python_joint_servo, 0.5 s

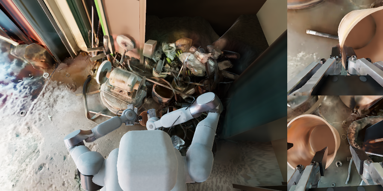R joints 15 64 -98 112 128 12 67, 375 -95 200, 40 -9 -91, 12 -98 15, 44. L joints 31 -58 40 -96 -117 23 -61, 377 17 142, 16 -24 -96, 7 -97 25, 5. Camera 10 18 1503, 39 -3 -92, -3 -100 2
right.servo_j([0.254, 1.109, -1.704, 1.948, 2.228, 0.214, 1.161])
right.gripper.move(0.044)
left.servo_j([0.545, -1.006, 0.693, -1.682, -2.043, 0.396, -1.064])
left.gripper.move(0.005)

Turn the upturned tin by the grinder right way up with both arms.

right.servo_j([0.226, 1.122, -1.714, 1.886, 2.219, 0.202, 1.122])
left.servo_j([0.526, -1.005, 0.715, -1.682, -2.052, 0.381, -1.057])
left.gripper.move(0.000)
